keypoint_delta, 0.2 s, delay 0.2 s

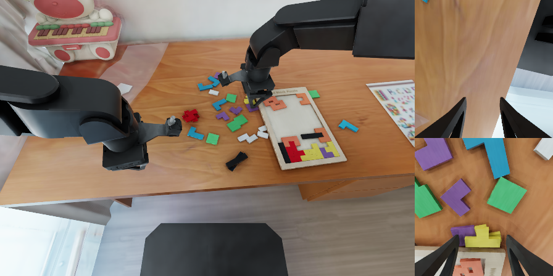R 132 430 391, 0 100 -1, -18 1 98, 59. L -150 371 164, 1 100 0, 24 0 -97, 41. Base. Camera 449, 0 87 50, 100 0 0

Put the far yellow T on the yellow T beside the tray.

R507492501503499493500501502 L500500500501500496499500504 B500500500
